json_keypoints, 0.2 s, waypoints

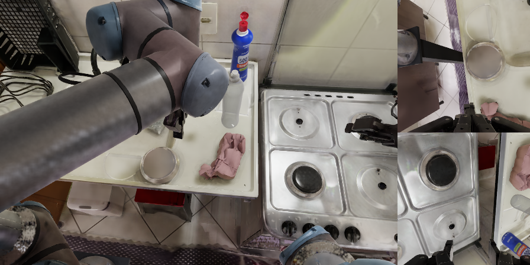R 427 -341 254, 48 39 -79, 8 87 49, 51. L 358 107 304, -37 6 -93, 92 -13 -37, 0. Camera 77 -1 835, 47 10 -88, 11 -99 -5
{"right": {"points": [369.8, -388.5, 348.0, 424.4, -372.4, 236.4, 430.2, -310.2, 271.2]}, "left": {"points": [402.5, 99.9, 415.3, 367.6, 105.5, 300.2, 349.2, 108.2, 307.6]}}

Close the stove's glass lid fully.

{"right": {"points": [401.4, -410.4, 386.2, 474.6, -389.0, 286.8, 491.7, -339.4, 336.0]}, "left": {"points": [402.6, 99.8, 415.3, 367.6, 105.4, 300.2, 349.3, 108.1, 307.6]}}
